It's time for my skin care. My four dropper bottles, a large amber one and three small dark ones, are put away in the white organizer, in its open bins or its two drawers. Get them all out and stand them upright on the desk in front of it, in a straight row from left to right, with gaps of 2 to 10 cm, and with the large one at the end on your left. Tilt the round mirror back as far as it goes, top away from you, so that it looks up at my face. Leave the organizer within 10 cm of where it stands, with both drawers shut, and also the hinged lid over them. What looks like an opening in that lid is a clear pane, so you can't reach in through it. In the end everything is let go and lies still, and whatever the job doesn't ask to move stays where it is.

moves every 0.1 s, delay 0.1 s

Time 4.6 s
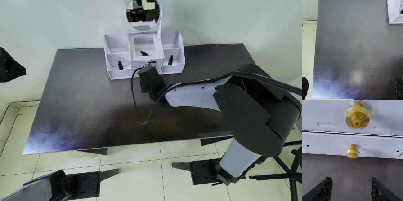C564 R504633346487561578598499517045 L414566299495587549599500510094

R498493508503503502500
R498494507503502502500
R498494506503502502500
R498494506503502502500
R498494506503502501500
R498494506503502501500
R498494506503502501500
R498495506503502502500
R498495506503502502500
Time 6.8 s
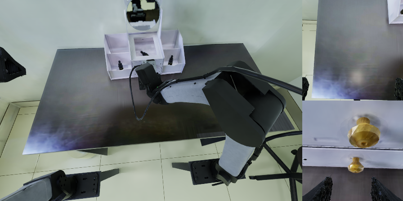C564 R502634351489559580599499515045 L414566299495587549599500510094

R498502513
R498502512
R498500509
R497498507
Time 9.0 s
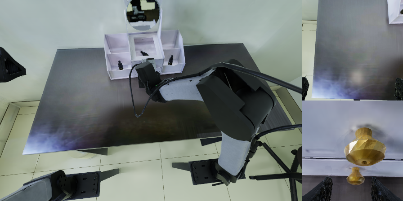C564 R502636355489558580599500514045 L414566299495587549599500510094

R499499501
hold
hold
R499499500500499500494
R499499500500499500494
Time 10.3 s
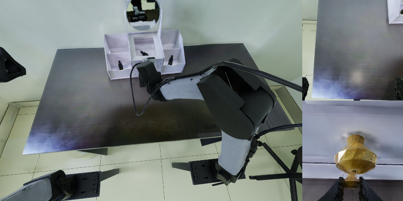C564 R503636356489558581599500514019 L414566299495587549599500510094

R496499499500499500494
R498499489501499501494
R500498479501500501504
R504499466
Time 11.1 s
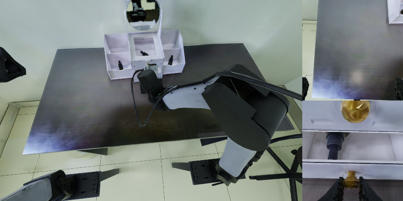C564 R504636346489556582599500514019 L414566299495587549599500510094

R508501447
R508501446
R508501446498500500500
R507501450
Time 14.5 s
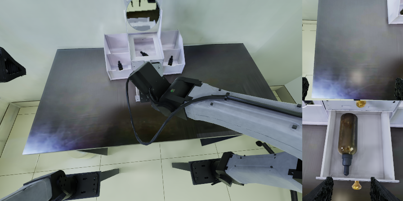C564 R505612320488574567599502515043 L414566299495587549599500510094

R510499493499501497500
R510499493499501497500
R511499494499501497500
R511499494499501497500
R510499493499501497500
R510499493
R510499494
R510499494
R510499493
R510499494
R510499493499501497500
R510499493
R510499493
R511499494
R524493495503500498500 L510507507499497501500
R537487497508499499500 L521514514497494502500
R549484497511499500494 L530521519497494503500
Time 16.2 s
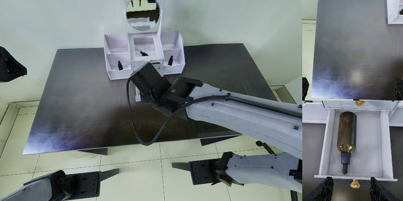C564 R509612319489573567599500516043 L418567300495588548600500509094

R549481499513499501494 L529523521498492503500
R545483501513498501488 L525523523499491504500
R531488500509498501488 L514516520501491504500
R530490500508498501488 L516515520502492504494
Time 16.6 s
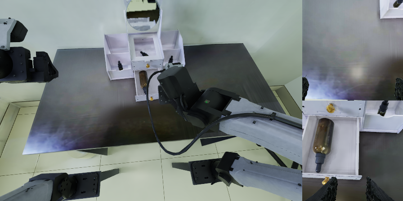C564 R524607319489566575599499515028 L430574305493590543599503510094

R531491498508497501488 L519517520503492504494
R539492496508497501488 L528521522502494504494
R531492496507497501489 L521518519502494504500
R529491497508497502491 L520517520503494504491
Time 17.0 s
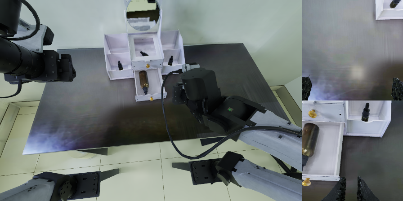C564 R534605319489561578599499515013 L437579309491590543599505511087

R531493497508497502493 L522517520503494504492
R540494496509498502495 L528521521503495504500
R529493496508498501500 L522518518503495504500
R523497496507496501500 L521519518503495504494
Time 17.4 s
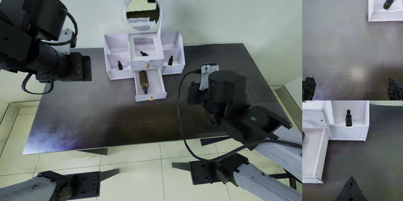C564 R549601319491554584599499511000 L448586314488590542599508512079

R522503496504495501500 L523518519504495504494
R530507496503497501500 L530521521504496505500
R521504496503496501500 L523518517504496504500
R505502496503494501500 L523517517505495504494
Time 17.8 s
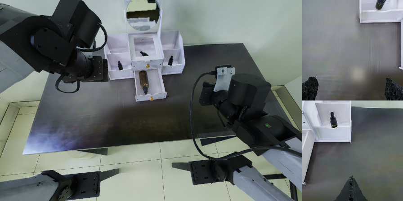C564 R558602319493553585600500509000 L456592318486589542599510512074

R494502497503493501500 L524515519506495504494
R493502497502495501500 L530519521506496505495
R494501497503496501500 L524515518505497504500
R495500497503497501500 L525510520507496504493
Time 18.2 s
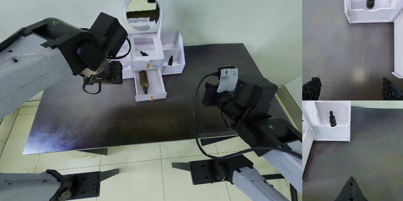C564 R559603318490552585599499512000 L465599321482589542598514513067

R496500498503497501500 L527506523509496503494
R497500498503498501500 L534509525510497503500
R497500498503498501500 L526508520508497503500
R497500498502498501500 L526509520509497503500
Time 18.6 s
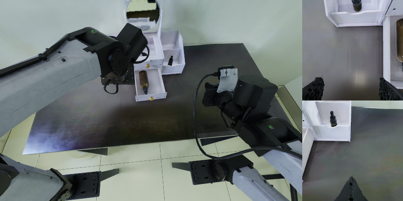C564 R559603318490552585599499512000 L475606326480587545598516513061

R497501498502498501500 L528507522510497503500
R497501498502498501500 L534510524511498504500
R497501497502498501500 L527509520509498503500
R497501497502498501500 L527510519510498503500
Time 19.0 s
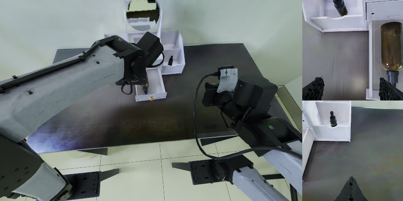C564 R559602318490552585599499512000 L483610330478585549598517514061

R497501498502498501500 L526509519511498503500
R497500498502498501500 L530510521511499503500
R497501497502498501500 L528511518510499503500
R497501497502498501500 L521510517508498503500
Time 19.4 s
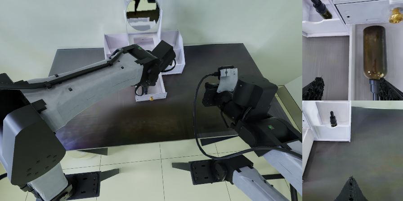C564 R559603318490552585599499512000 L493616334478581554597518513061

R497501498502498501500 L514508515507498502500
R497501498502498501500 L510506514506498502500
R497501498502498501500 L508506512505498502500
R497500497502498501500 L508505511505498502500
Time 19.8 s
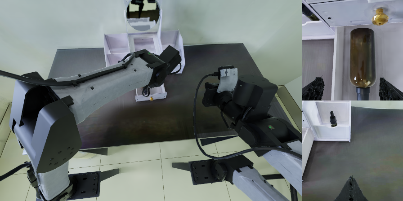C564 R559602318490552585599499512000 L496619337477580555597519514061

R497501497502498501500 L508505510505498502500
R497500498502498501500 L507505509504498502500
R498500498 L507505509504498502500
R498500498 L507505508504499502500
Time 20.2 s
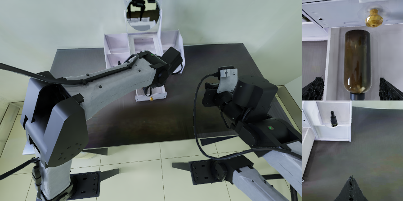C564 R559603318489552585599499513000 L498621338477580556597518514061

R498500498 L505503506504499502500
R497500498 L504501505504499502500
R498500498 L503500505504499502500
R498500499 L502500504504499502500
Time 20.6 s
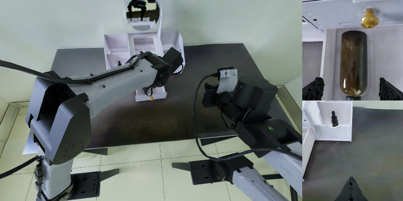C564 R559603318489552585599499514000 L499622339477580556597518514061

L502500504503499502500
L502500503503499502500
L501501503503499503500
L501500503503499503500
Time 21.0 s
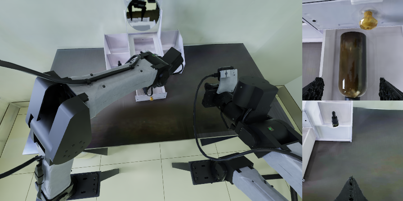C564 R559603318488551585599500514000 L499622339477579556597517514061

L501500503503499503500
L501500503503499503500
L501500503503499503500
L501500503503499503500
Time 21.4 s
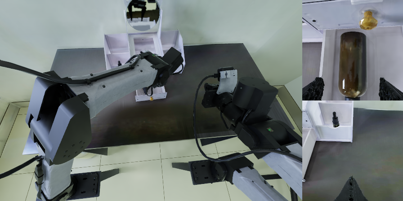C564 R558603318488551585599500514000 L499622339477579556597518515061

L501500503503499502500
L501500502
L500499502
hold
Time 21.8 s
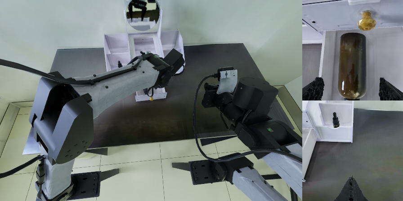C564 R558603318488550585599500514000 L499622340475578558597520515061

hold
hold
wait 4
L498511502
L495519503
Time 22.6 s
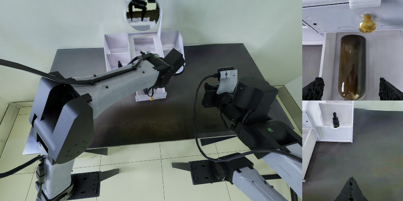C564 R558603318488550585599500514000 L499622340475577559597519516061

L493525504
L490528502
L491523501
L493519503
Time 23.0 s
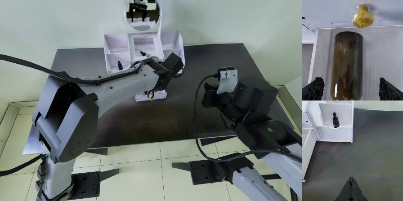C564 R558603318488550585599500514000 L500627341476577560597517516061

L493516504
L493516504498501502500
L491517503497501503500
L490517503497501503500
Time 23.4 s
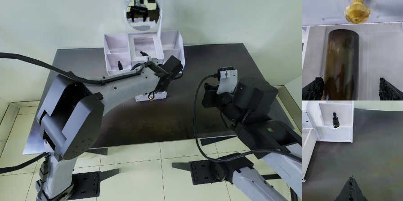C564 R558603318488550585599500514000 L501630342477576560597516516061

L491517503497501503500
L491518503496501502500
L492517501496502502500
L494516500496502501500
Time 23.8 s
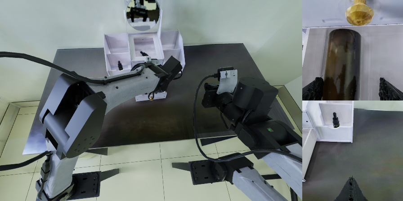C564 R558603318488550585599500514000 L500631343475575561597518517061

L494514499496502501500
L494514498495502501500
L494514497495502501500
L494514497495502501500
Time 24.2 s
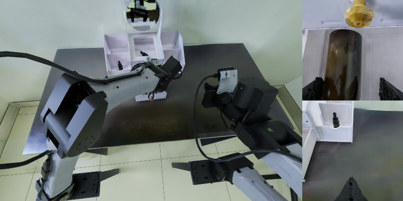C564 R558603318488550585599500514000 L500631344476575562597517518061

L494514497495502501500
L494514497495502501500
L494514497495502501500
L494513497495502501500
L496509497496502501500
L498503499
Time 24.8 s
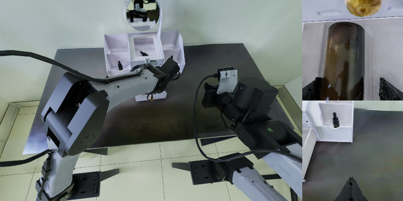C564 R558603318488550585599500514000 L499635343476577559597519516061

L499498500
L499497500
L498498500
L498497500
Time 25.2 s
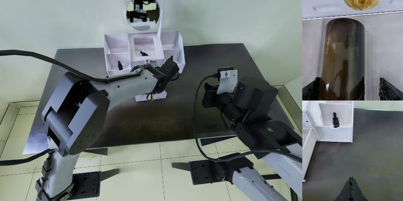C564 R558603318488550585599500514000 L499636343476577559597519515061

L498497500
L498497500
L498497500
L498497500
L498497500
L498497500
L498497500
L498497500
L498498500
L498498500500500501494
L499498499500500501494
L499497499500500500488
L499497499500500500488
L499498499500500500488
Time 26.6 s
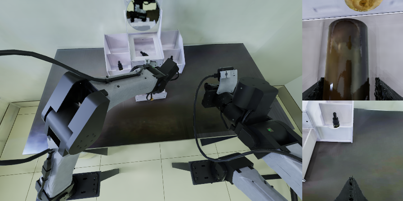C564 R558603318488550585599500514000 L499636343476577559597519515049

L500498499500500500488
L500498498500500500488
L500498498500500500494
L500498499500500500494
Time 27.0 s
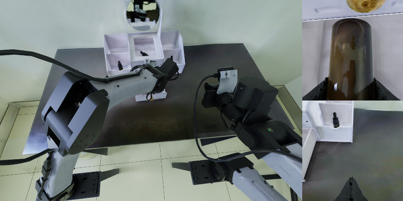C564 R558603318488550585599500514000 L499636343476577559597519515044

L500493496492500500494
L500488494484500499504
L501483493478500497500
L500481489475500497500
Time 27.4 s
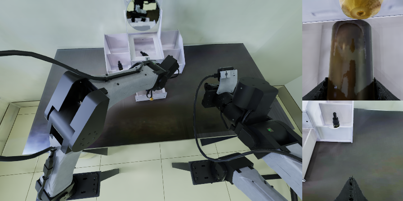C564 R558603318488550585599500514000 L500635344477582553597519513044

L498475475479500499500
L498468463484499500500
L499466461490499501500
R494503501501501501500 L500457461495498500500
